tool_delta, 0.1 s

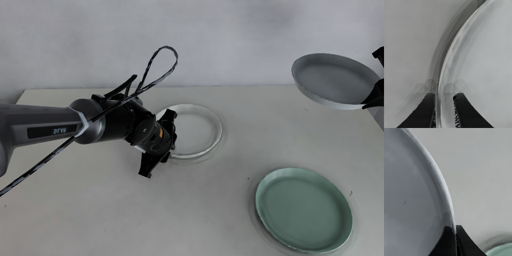R 326 340 397, -20 88 43, 36 48 -80, 3. L -60 484 405, 19 88 43, 38 -47 80, 17. Camera 509, -1 71 70, 100 1 0

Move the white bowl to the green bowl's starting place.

R500500500500500500497 L498498501501499498499
